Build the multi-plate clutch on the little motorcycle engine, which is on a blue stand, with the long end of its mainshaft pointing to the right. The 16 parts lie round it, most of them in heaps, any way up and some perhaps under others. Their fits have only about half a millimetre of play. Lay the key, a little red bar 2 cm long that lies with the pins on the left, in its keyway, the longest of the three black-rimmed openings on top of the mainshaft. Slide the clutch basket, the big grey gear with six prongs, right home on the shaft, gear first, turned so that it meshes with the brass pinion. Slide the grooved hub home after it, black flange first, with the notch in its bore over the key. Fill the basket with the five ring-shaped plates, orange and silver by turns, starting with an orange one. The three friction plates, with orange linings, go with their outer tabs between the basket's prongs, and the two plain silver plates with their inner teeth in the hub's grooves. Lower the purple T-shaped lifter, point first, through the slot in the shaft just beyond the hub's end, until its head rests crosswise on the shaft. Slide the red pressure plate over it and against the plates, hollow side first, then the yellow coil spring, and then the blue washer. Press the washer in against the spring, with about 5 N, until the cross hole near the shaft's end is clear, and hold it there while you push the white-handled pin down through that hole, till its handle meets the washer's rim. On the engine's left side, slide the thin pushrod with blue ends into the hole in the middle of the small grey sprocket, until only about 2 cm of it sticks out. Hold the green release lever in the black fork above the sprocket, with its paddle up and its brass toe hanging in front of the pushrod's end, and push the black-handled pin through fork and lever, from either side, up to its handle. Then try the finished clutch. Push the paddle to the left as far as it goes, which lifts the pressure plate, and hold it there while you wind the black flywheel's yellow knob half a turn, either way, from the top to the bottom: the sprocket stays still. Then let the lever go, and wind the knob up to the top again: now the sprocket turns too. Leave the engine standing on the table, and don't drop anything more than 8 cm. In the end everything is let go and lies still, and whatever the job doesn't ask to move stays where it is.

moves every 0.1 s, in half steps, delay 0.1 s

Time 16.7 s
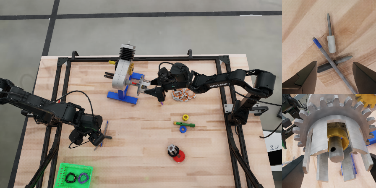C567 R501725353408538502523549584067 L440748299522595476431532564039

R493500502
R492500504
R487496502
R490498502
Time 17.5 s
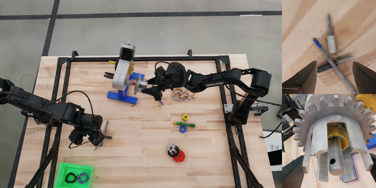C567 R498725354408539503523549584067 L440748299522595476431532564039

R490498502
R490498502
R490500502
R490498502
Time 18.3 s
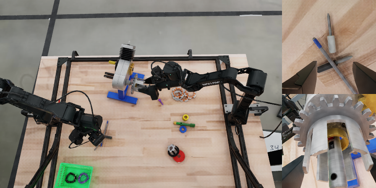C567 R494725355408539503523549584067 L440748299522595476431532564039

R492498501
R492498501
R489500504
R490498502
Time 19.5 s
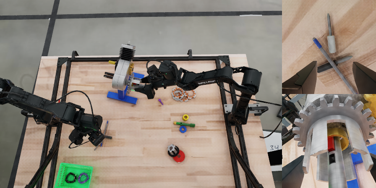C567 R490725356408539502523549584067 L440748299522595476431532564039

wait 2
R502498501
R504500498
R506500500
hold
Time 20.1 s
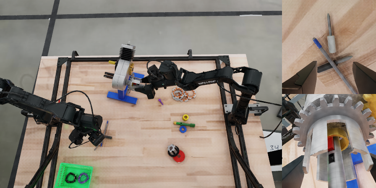C567 R490725356408539503523549584067 L440748299522595476431532564039

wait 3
R498500496
R498500496500498497490
R496498499
R494498500
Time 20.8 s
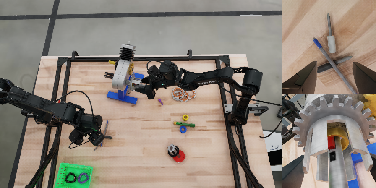C567 R490725355408540502523549584067 L440748299522595476431532564039

R493496502
R493500502
R492496504
R492498504
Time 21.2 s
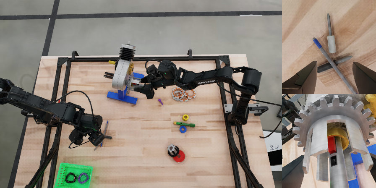C567 R489725356408540502523549584067 L440748299522595476431532564039

R492500501
R490498502
R492500504
R492498504
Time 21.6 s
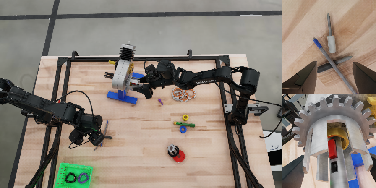C567 R488725356408540502523549584067 L440748299522595476431532564039

R493500502
R493498502
R493500502
R490498502
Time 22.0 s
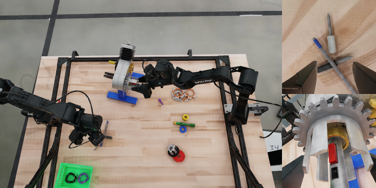C567 R486725357408540502523549584067 L440748299522595476431532564039

R496500502
hold
hold
R500500500
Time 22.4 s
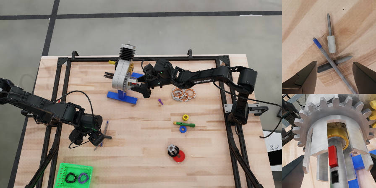C567 R486725357408540502523549584067 L440748299522595476431532564039

R503500500
hold
hold
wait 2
R500502500498500499514
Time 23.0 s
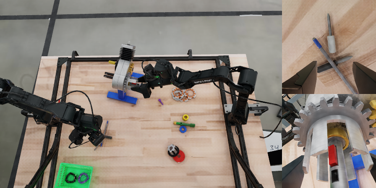C567 R486725357408540502523549584067 L440748299522595476431532564039

R498500499500500500514
R498500499500500500511
hold
hold
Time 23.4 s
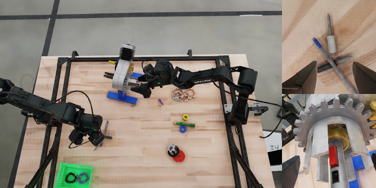C567 R486725357408540502523549584080 L440748299522595476431532564039

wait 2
R523492498
R544486495497500497500
R555500476475498484500
R556518456453496468500
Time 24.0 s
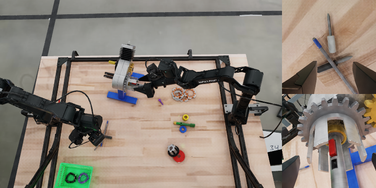C567 R491723356409542501524551583080 L440748299522595476431532564039

R561532434434500451493
R563534422427504443493
R564536412427510435490
R561534410430514430494
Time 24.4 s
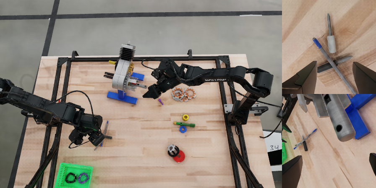C567 R503729343427565479547570554073 L440748299522595476431532564039

R559532409439520427492
R556536406443522422495
R553534403451524419492
R550530401455526417494
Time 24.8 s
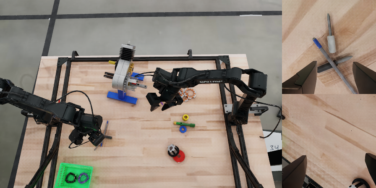C567 R515735324461581455585550518063 L440748299522595476431532564039

R547530398466530413492
R546530397471532410495
R540528400481530411493
R535526404489530414495
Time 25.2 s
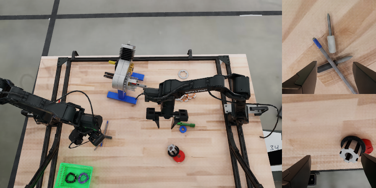C567 R524741304501581441599493492054 L440748299522595476431532564039

R525518427495522435495
R516512448498516456500
R507506477498506480500
R502502491501502493500
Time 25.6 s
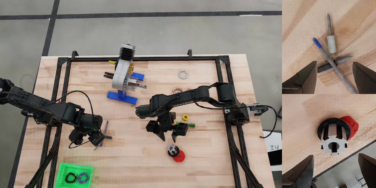C567 R529744291523574437587455480049 L440748299522595476431532564039

hold
hold
hold
hold
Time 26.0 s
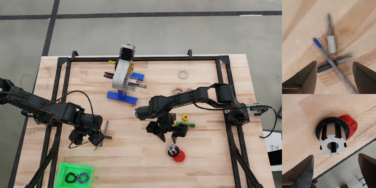C567 R529745290524574437586454479049 L440748299522595476431532564039

R500498497509514487500
R498498496519526474500
R497496495534546460500
R498496493543558453500
R498496493546564452500
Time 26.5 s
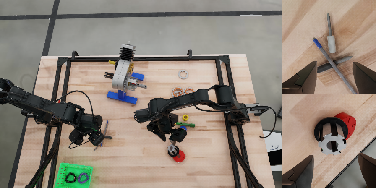C567 R528744289526579444568444453049 L440748299522595476431532564039

R500496494545562459500
R498498499535546472500
R498498499524532481500
R500498500511514491500
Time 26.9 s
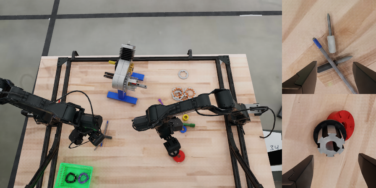C567 R528743288529586457530450419049 L440748299522595476431532564039

R500500500503506497500
hold
hold
hold
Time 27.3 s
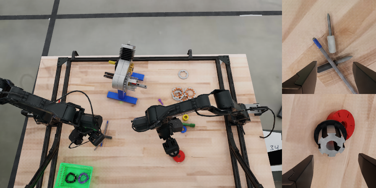C567 R528743288529586458525451416049 L440748299522595476431532564039

hold
R508524491
R513546482502498501500
R514550480
R514542483
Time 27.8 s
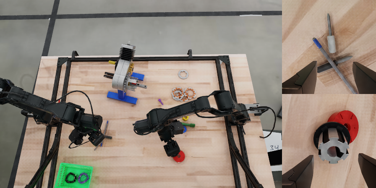C567 R530748286529586459526452416049 L440748299522595476431532564039

R511528491
R505518491
R501506496
hold
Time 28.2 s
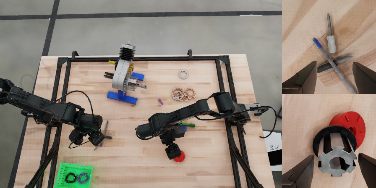C567 R531753284529587459526452416049 L440748299522595476431532564039

R500500500500500500481
R500500500500502500481
R500500500500502500488
R500500500500500500490
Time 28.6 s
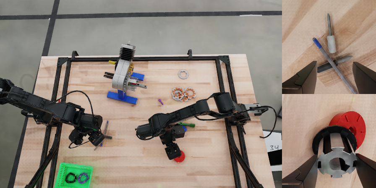C567 R531754284529587459526452416040 L440748299522595476431532564039

R500500500500500500490
R500500500500500500490
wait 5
R500472503500496503490
R499446504498494506490
R496446517495474527490
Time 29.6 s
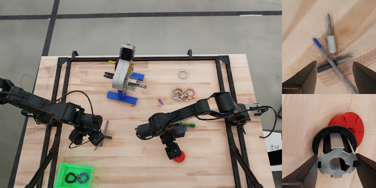C567 R532751284528587460527452416040 L440748299522595476431532564039

R491462529492456546490
R488478539495440561490
R487484546498434567490
R487488546504430566490
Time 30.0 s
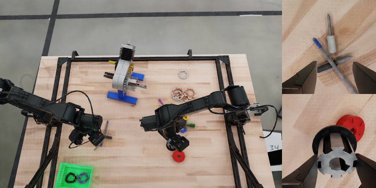C567 R530743291512592462565464433040 L440748299522595476431532564039

R484486547510432566490
R487486546518432565490
R487486546522432563490
R485484548531432563490
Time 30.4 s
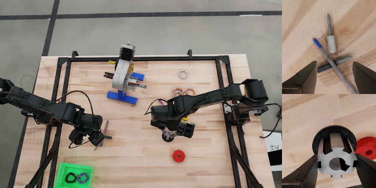C567 R527741300486594468596505473040 L440748299522595476431532564039

R485482548533434563490
R485484548542436559490
R484482550546440557490
R485482548554442554490
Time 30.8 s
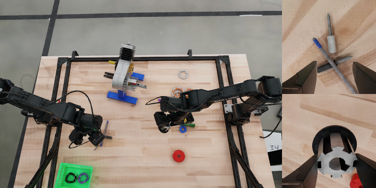C567 R524738310460589477586545524040 L440748299522595476431532564039

R487482552560446553490
R487482549565448550490
R487482552569452548490
R486480551574458542490
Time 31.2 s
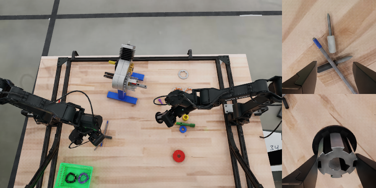C567 R521735320436576491549550572040 L440748299522595476431532564039

R487480552578462540490
R489478551584468537490
R489478553586472534490
R489478551589478528490
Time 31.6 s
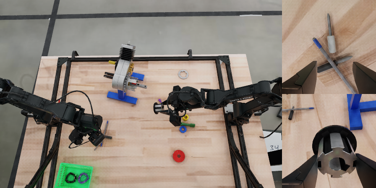C567 R518731330417556507516510598040 L440748299522595476431532564039

R489480553591484525490
R489480551594492522490
R492480553594498519490
R490480549591504514490
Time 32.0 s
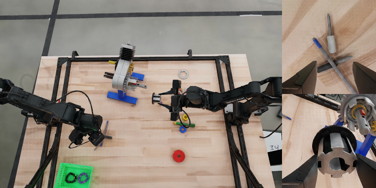C567 R516727340408530525508451587040 L440748299522595476431532564039

R491482548587508508490
R479486537559508505490
R467492527531506503490
R474494512510502503490
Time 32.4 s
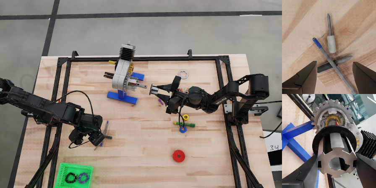C567 R512724349408508538513415552040 L440748299522595476431532564039

R492498504
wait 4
R499500504503502500490
R499500510
R498502506
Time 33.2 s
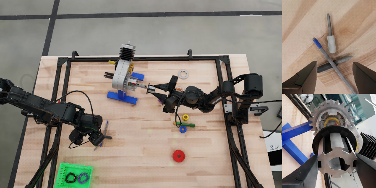C567 R510724350408507538514414549040 L440748299522595476431532564039

R496500505
R492500501
R490498502
R493498502
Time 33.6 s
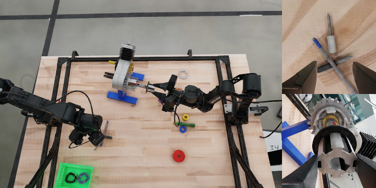C567 R509724351408506539514413548040 L440748299522595476431532564039

R494498500
R494500500
R490500502
R489500504
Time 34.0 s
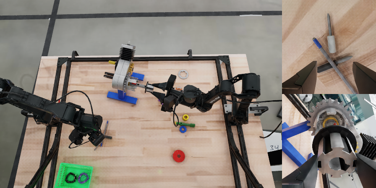C567 R508724352408506539514413548040 L440748299522595476431532564039

R490500502
R493500502
R492498501
R490498502
